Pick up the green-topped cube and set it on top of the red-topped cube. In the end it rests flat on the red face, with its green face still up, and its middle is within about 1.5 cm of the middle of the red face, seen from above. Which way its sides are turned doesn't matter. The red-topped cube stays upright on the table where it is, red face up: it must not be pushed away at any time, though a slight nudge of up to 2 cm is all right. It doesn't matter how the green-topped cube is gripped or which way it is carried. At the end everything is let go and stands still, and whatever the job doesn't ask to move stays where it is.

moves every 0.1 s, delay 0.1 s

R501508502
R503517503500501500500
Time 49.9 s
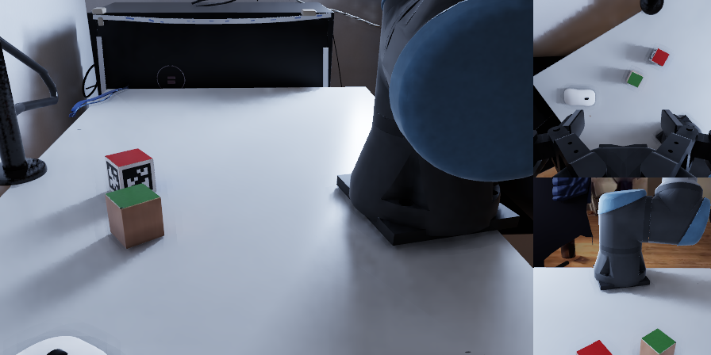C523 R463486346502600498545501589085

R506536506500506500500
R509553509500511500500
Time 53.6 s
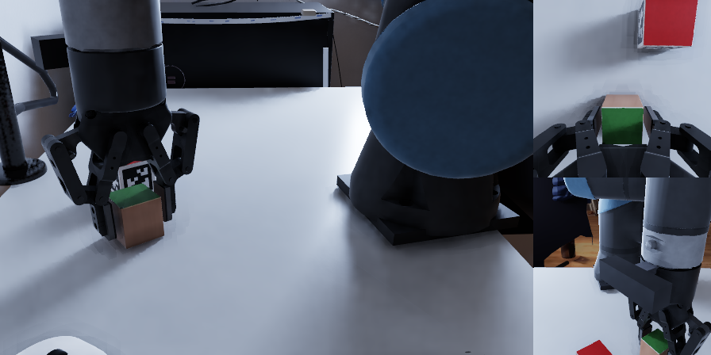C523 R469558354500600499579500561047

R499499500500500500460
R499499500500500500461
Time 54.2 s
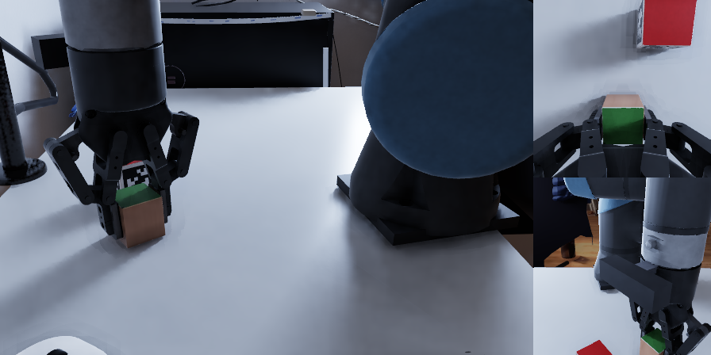C523 R470558354500600500579500561037

R496454511
R494435521
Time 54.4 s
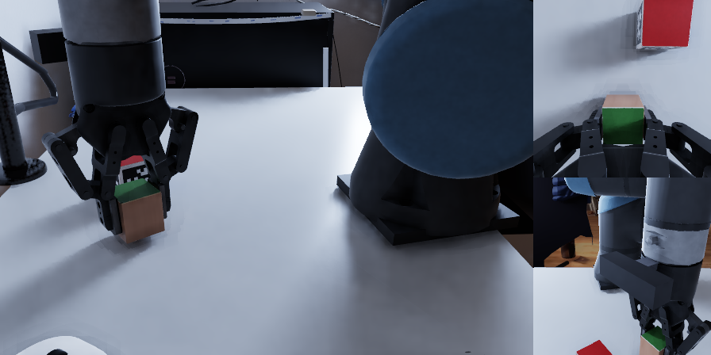C523 R469556354501600500579500561037

R489435544
R485442564
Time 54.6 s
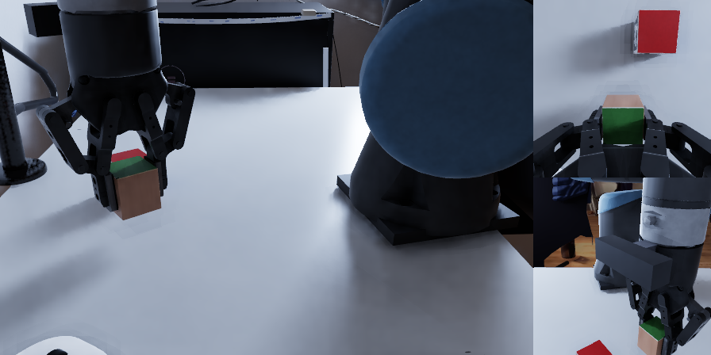C523 R469549356501600500579499561037

R484462567
R485480564
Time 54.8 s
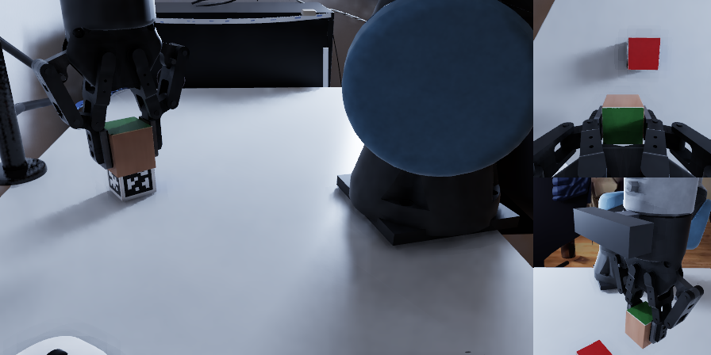C523 R466540364501600500579499561037

R489492547
R493498530
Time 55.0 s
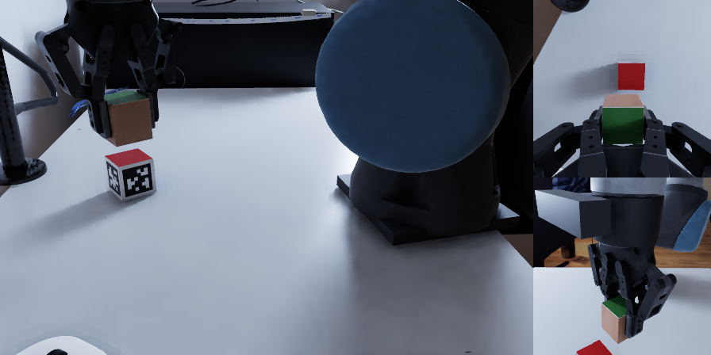C523 R465539370500600500579500561037

R496500517
R498500509
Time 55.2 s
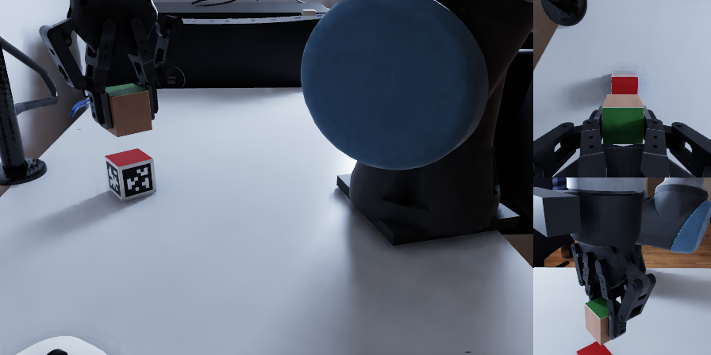C523 R464538374501600500579500561037

R499500505
R499500503
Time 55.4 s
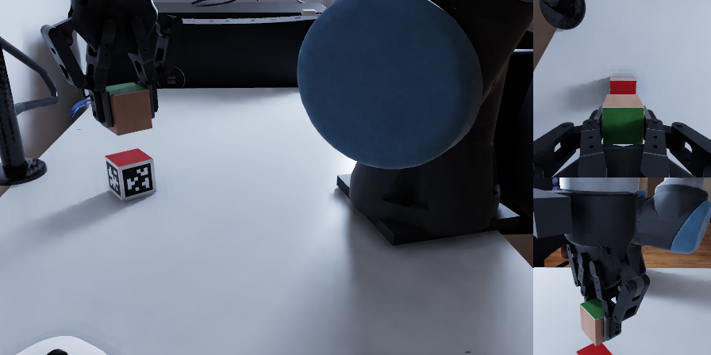C523 R464538375501600500579500561037

R499500502
hold
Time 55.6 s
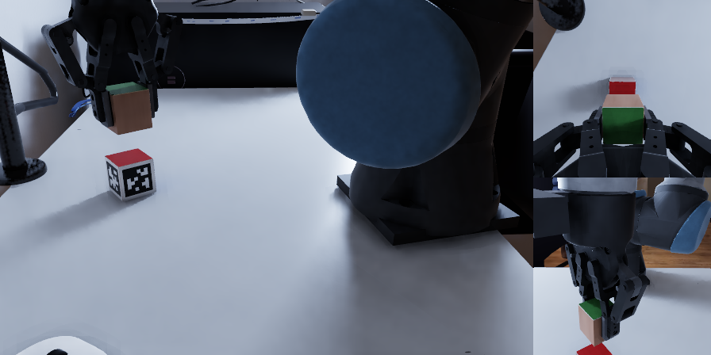C523 R464538376501600500579500561037

hold
hold
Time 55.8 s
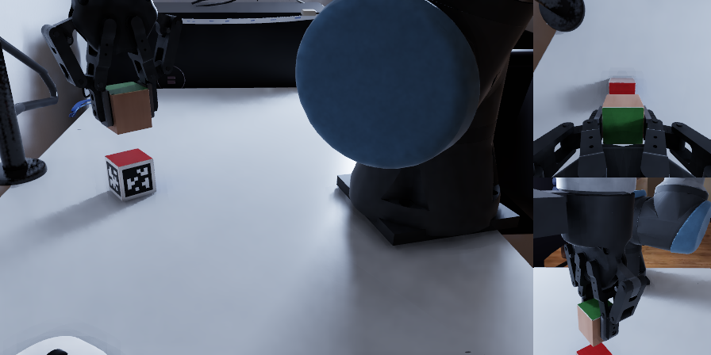C523 R464538376500600500579500561037

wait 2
R499508501
R497516504
R497522504
R497525503
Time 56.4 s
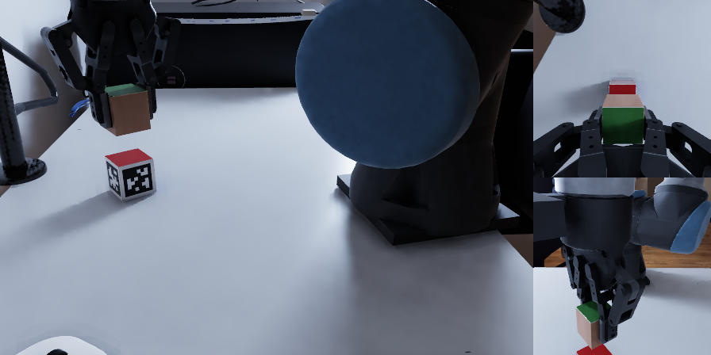C523 R463540377500600500579500561037

R499523502
R500520501
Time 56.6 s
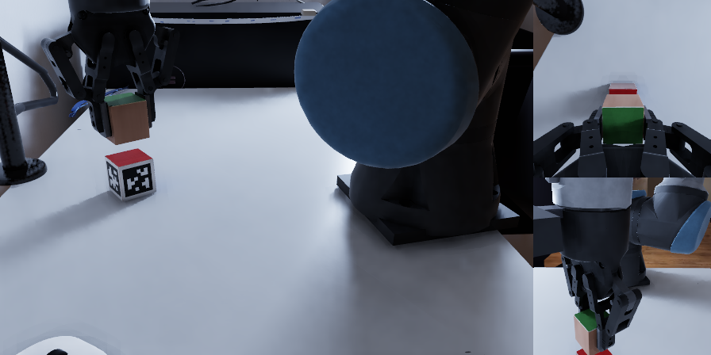C523 R462542377500600501579500561037

R501516500
R502512499
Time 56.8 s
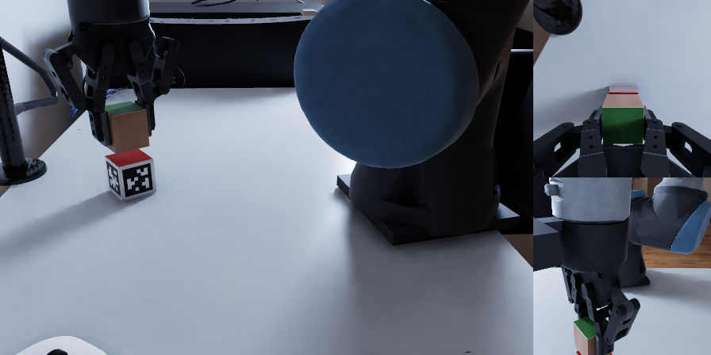C523 R462545377500600501579500561037

R502509499
R502506499
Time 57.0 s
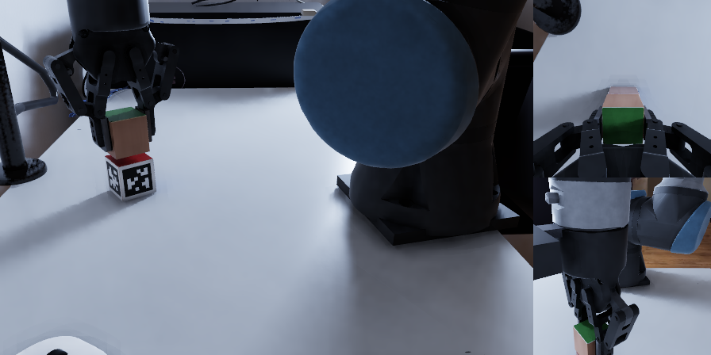C523 R462546377500600501579500561037

R502504499
R502503499
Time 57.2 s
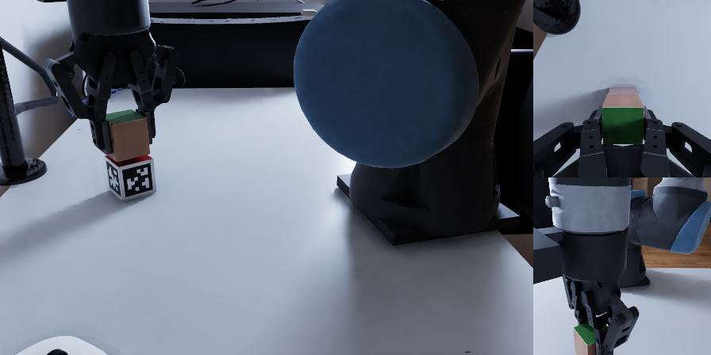C523 R462547377500600501579500561037

R502502499
R502502499
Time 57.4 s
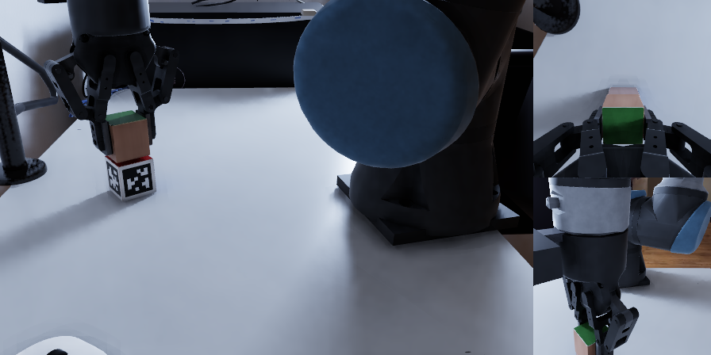C523 R462547377500600501579500561037

R502501499
hold
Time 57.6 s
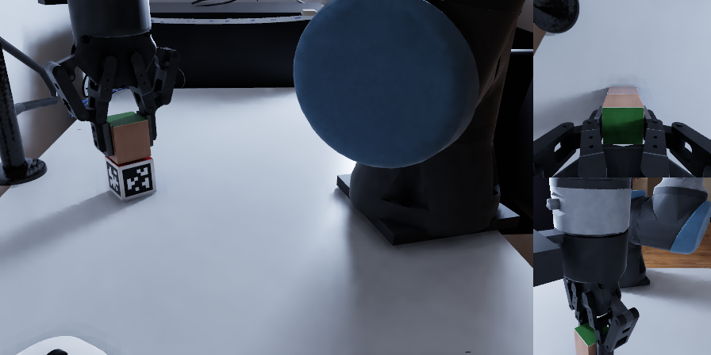C523 R462547377500600500579500561037

hold
hold
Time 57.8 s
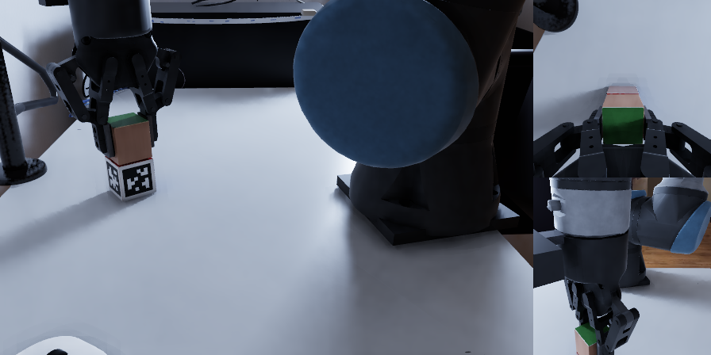C523 R463547377500600500579499561037

hold
R500500500500500500540
R499500500500500500540
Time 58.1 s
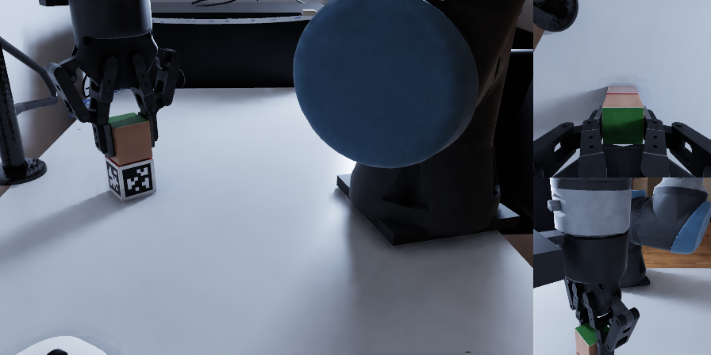C523 R463547377500600500579499561037

R499500500500500500540
R499500500500500500540
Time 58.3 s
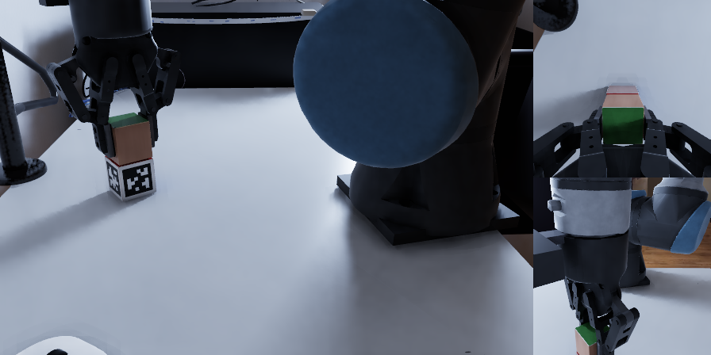C523 R463547377500600500579499561038

R499489500500500500540
R499479500500500500531
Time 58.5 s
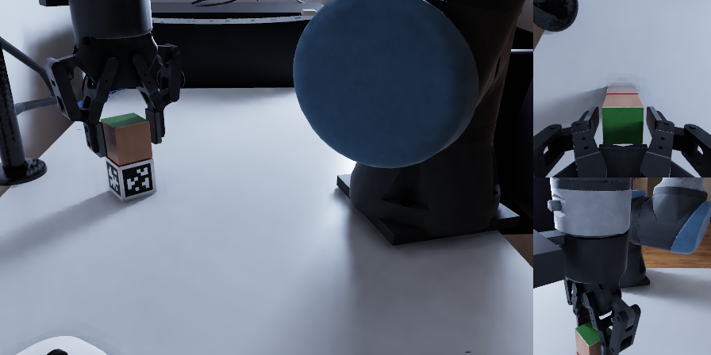C523 R463547377501600500579499561061

R499458500500500500517
R499440500500500501509
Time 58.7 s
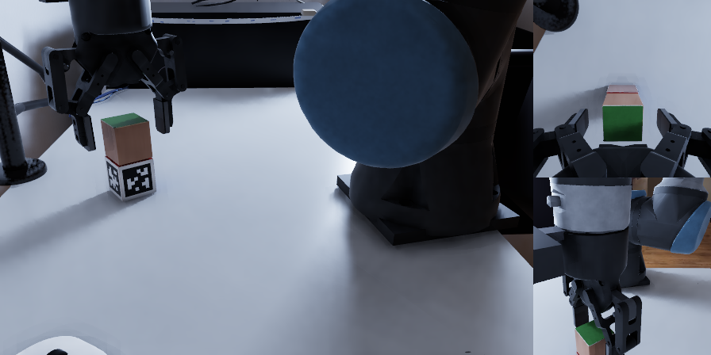C523 R463546377501600500579499561077

R499437500500500501507
R500438500
